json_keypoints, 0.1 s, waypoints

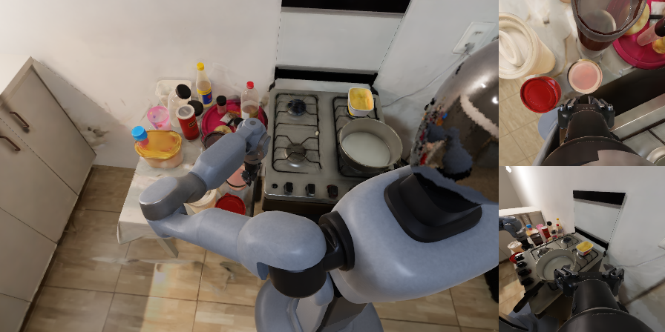R 303 -458 383, 75 31 -59, 39 -92 1, 102. L 428 145 68, 0 0 -100, 62 -79 0, 28. Camera -106 342 1113, 49 -18 -85, -33 -94 0
{"right": {"points": [213.3, -495.3, 453.2, 279.4, -402.0, 382.2, 326.7, -514.2, 383.1]}, "left": {"points": [428.0, 144.5, 188.0, 442.4, 126.1, 68.0, 413.0, 163.4, 68.1]}}

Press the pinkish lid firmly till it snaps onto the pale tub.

{"left": {"points": [432.0, 148.5, 188.0, 447.4, 129.0, 68.2, 418.3, 166.8, 67.8]}}
